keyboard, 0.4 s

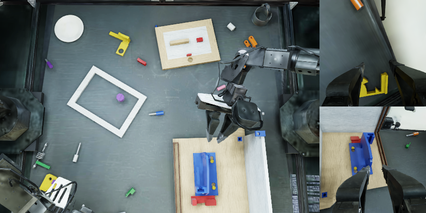R 138 685 59, -24 55 -80, -96 -23 13, 18. L -265 788 -135, 8 96 -28, -36 -23 -90, 41. Camera 857, 0 98 20, 100 0 0

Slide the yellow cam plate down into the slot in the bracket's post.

L> a52 r1 s1 i11 e1 j4
